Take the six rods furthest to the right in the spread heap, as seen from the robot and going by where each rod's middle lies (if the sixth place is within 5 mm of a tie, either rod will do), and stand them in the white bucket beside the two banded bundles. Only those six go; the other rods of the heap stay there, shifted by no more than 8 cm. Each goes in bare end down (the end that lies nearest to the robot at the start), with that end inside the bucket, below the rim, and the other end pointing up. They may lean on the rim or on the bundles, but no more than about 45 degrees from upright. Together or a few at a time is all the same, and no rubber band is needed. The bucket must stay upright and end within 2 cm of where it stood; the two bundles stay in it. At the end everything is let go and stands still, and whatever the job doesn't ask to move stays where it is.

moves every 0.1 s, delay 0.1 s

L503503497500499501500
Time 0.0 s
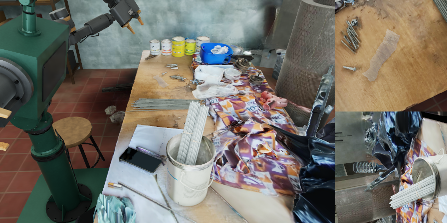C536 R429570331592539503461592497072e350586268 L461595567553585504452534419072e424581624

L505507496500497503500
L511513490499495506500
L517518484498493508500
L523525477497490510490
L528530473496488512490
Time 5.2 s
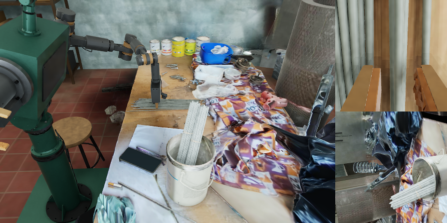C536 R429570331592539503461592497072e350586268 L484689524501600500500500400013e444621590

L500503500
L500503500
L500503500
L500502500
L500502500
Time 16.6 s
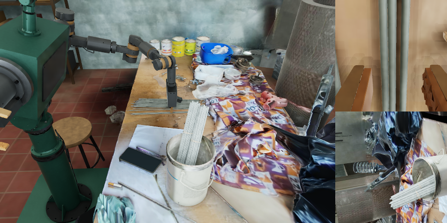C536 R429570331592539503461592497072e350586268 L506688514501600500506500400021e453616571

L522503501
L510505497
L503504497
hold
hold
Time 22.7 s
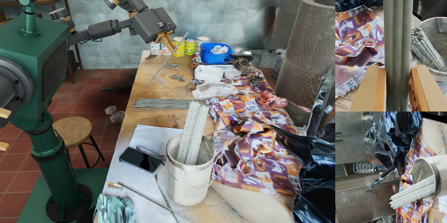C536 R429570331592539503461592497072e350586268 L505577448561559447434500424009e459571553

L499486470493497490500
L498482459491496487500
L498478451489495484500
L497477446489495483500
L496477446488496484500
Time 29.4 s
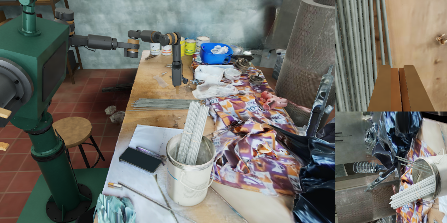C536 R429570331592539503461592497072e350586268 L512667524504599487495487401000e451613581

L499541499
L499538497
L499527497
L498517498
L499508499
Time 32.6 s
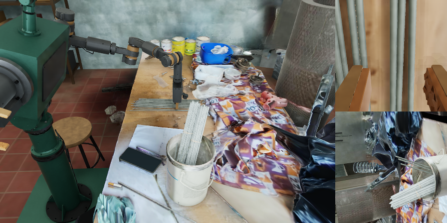C536 R429570331592539503461592497072e350586268 L512687521500600500496500400022e452619570

L500503499
L500504499
L500504499
L500504499
L500504499
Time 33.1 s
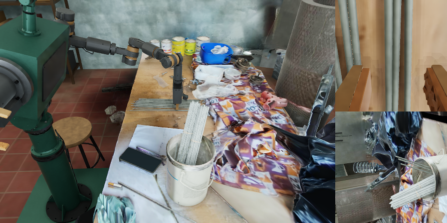C536 R429570331592539503461592497072e350586268 L512688520501600500496500400022e452619569

L500504499
L500502500
L500501500
L500501500
L500502500
L500500500
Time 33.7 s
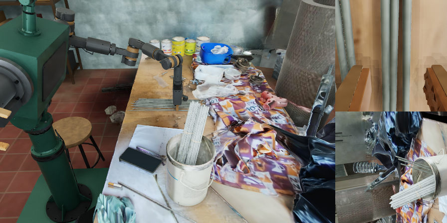C536 R429570331592539503461592497072e350586268 L512689520501600500497500400022e452620569

L500500500
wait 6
L500502500
L500504499
L500505499
L500505500
L500504500
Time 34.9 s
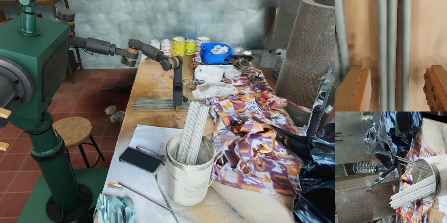C536 R429570331592539503461592497072e350586268 L512691520501600500497500400022e452620569

L499504500
L500502500500500500493
L500500500500500500493
hold
hold
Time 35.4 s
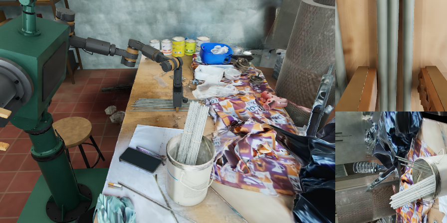C536 R429570331592539503461592497072e350586268 L512692520501600500497500400017e451621568

hold
hold
L500500500500500500491
L500500500500500500491
hold
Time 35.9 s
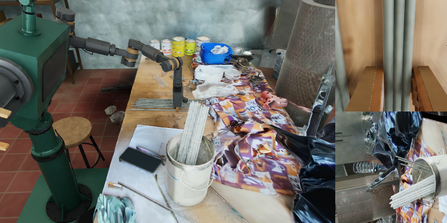C536 R429570331592539503461592497072e350586268 L512692520501600500497500400010e452621568

hold
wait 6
L500495500
L500490500
L500477499
L500465497499501499500
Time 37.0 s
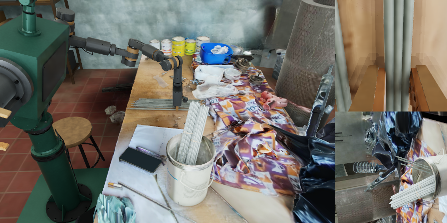C536 R429570331592539503461592497072e350586268 L511689519500600500496500400009e452619569

L501456490498503496500
L500451484498504493500
L499449474497506490500
L499450467496508489500
L498449465495509488500
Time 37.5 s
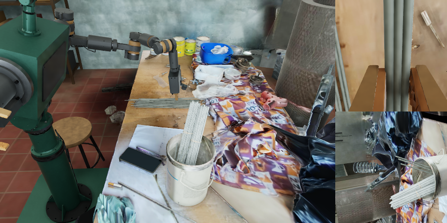C536 R429570331592539503461592497072e350586268 L511665510511599495488497401009e455611571

L498449465495508487500
L498450465495508487500
L497451465495509488500
L497449464495509488500
L497449464496508487500
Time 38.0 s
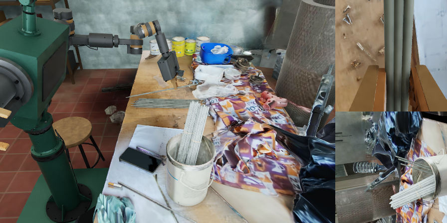C536 R429570331592539503461592497072e350586268 L509639492532593483471493405009e457602569

L497449464496508487500
L497449464495509488500
L497450465495509488500
L496449464495508487500
L496449464496508487500
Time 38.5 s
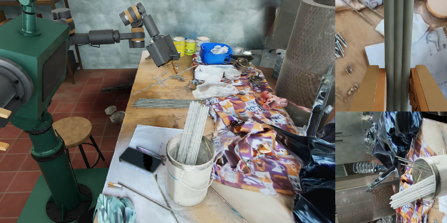C536 R429570331592539503461592497072e350586268 L508612473549582469456493411009e460590561

L496449464496509488500
L496450465495509488500
L496452467495508488500
L497462474497506491500
L498471480498504493500
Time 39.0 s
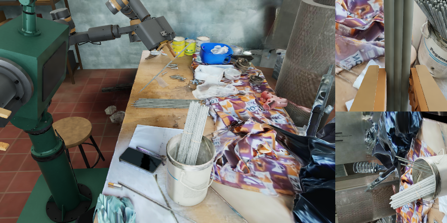C536 R429570331592539503461592497072e350586268 L506586454559566454441497419009e460579553

L498479485498503495500
L498485489499503496500
L499493495
L500498499
hold
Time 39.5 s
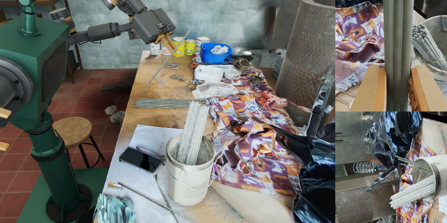C536 R429570331592539503461592497072e350586268 L505578449562561450437500422009e460575550

hold
L501497496499500499500
L501495492497499497500
L501490482495499493500
L501486474493499490500
L502481464490498487500
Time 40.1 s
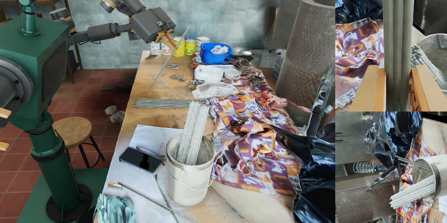C536 R429570331592539503461592497072e350586268 L506575445566555449438500421009e460575548

L502477457488497484500
L501476453488497483500
L501475451488497482500
L501479452488497482500
L501481451488497482500
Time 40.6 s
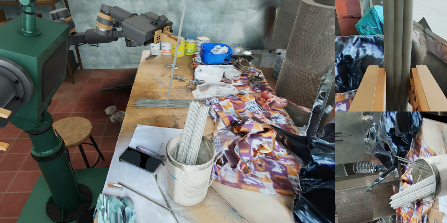C536 R429570331592539503461592497072e350586268 L508560420582516444443501418009e458579532

L500511463492498489500
L499539474497499495500
L500550486501500499500
L498551494502500502500
L499549497502500503500
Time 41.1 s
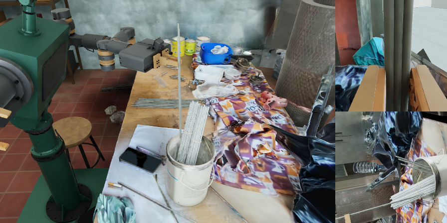C536 R429570331592539503461592497072e350586268 L508572405584499446446501416009e454591519

L500550497503500503500
L501547498
L500544497
L501544497502500501500
L501543498
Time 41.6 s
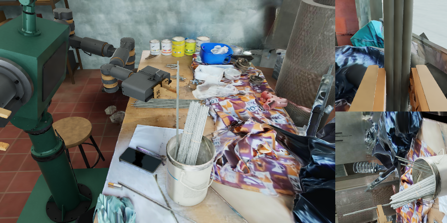C536 R429570331592539503461592497072e350586268 L507596403584503446445502416009e452604520

L500540498
L500539498501500501500
L501534499
L502529500
L501522499501500501500
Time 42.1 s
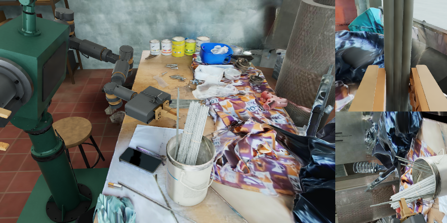C536 R429570331592539503461592497072e350586268 L508615402584505445445503416009e450613519

L500516499
L500508500
L500503500
hold
hold
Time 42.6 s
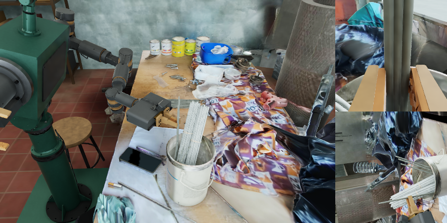C536 R429570331592539503461592497072e350586268 L508621402584506446445504416009e449615519

L500504500
L500507501
L500509501
L500509500
L500506500500500500519
L500504501500500500519
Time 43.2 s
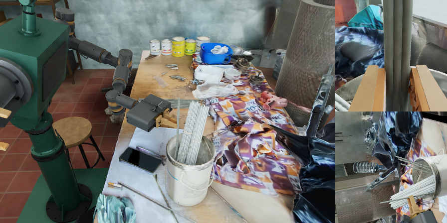C536 R429570331592539503461592497072e350586268 L508624402584505445445504416013e448617519

L500501500500500500511
hold
hold
hold
L499496501
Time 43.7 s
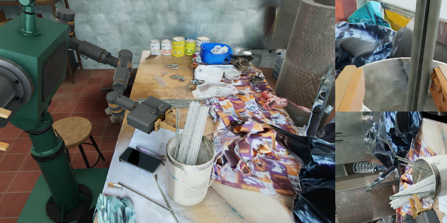C536 R429570331592539503461592497072e350586268 L508625402584505446445504416028e448617519

L499491501
L497480502500500500505
L495471504500500500505
L488463507500500500505
L482459511
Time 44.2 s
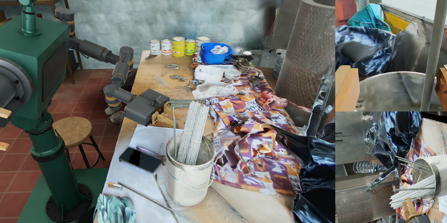C536 R429570331592539503461592497072e350586268 L506616404584506446445503416033e450613521

L477458514
L475460516
L477467514
L481474511
L488482508
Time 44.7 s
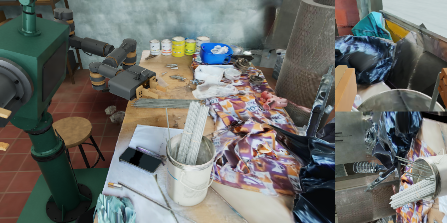C536 R429570331592539503461592497072e350586268 L494596411584506446446503416035e453606524

L492489504
L497495502
hold
hold
hold
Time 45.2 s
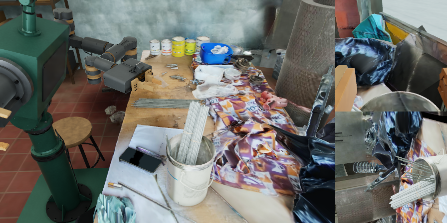C536 R429570331592539503461592497072e350586268 L491592413584506446445503416035e454604525

hold
hold
hold
hold
hold
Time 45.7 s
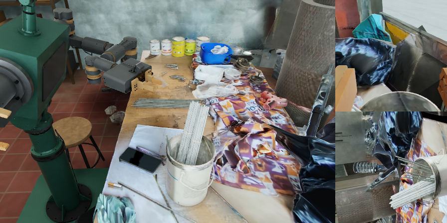C536 R429570331592539503461592497072e350586268 L491592413584506446445503416035e454604525

hold
hold
hold
hold
hold
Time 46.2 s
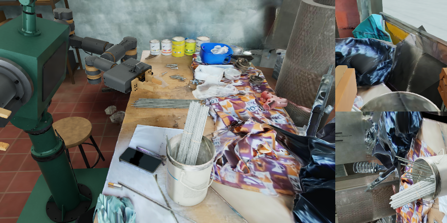C536 R429570331592539503461592497072e350586268 L491592413584506446445503416035e454604525

done
